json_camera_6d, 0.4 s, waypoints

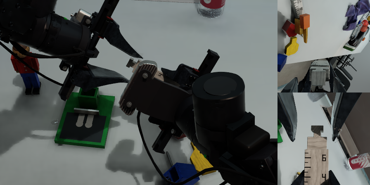R 39 -18 620, -38 -47 80, 47 -84 -27, 26. L -16 -42 608, 80 29 53, 48 -84 -25, 41. Camera 623, 0 -63 -77
{"right": {"position": [0.039, -0.018, 0.620], "rotation": [-0.795, -0.275, -0.540, 0.472, -0.840, -0.268], "gripper": 0.026}, "left": {"position": [-0.016, -0.042, 0.608], "rotation": [-0.371, -0.453, 0.811, 0.477, -0.842, -0.251], "gripper": 0.041}}

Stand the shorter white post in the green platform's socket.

{"right": {"position": [0.039, -0.020, 0.618], "rotation": [-0.794, -0.268, -0.545, 0.471, -0.839, -0.273], "gripper": 0.000}, "left": {"position": [0.010, -0.037, 0.621], "rotation": [-0.344, -0.450, 0.824, 0.466, -0.844, -0.266], "gripper": 0.040}}
